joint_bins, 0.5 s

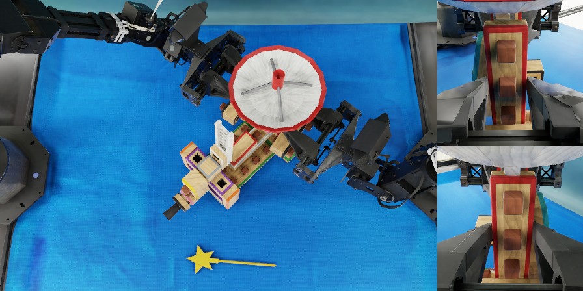R joints 12 9 64 -130 78 167, 83 -114 144, 59 81 -1, 81 -59 1, 31. L joints 37 35 12 78 -80 -41, 136 -42 143, -60 -80 0, -80 60 -1, 31. Camera -174 -5 791, 30 2 -95, 2 -100 -2

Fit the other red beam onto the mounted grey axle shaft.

128 128 128 128 128 128 0 127 127 127 127 129 127 0
